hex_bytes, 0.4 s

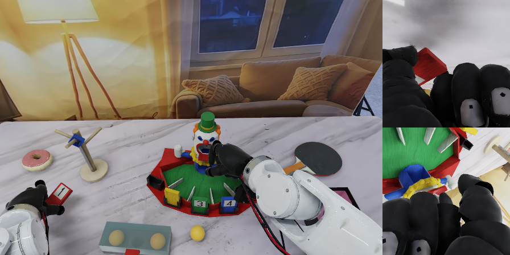R 45 526 397, -74 67 8, -31 -22 -93, 24, tips -55 -112 190, -44 -145 199, -50 -116 104, -25 -109 113, -14 -106 107. L -399 619 339, 18 87 45, -86 -9 51, 40, tips -27 110 212, -12 152 212, -23 116 122, -2 109 119, 11 106 111. Camera 695, -1 69 72, 100 1 0

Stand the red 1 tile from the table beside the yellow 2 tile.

4769FC9C48AC537BC3B348008008008008008008008008008008008008008008004354098277F3429A20AB9800800800800800800800800800800800800800800800
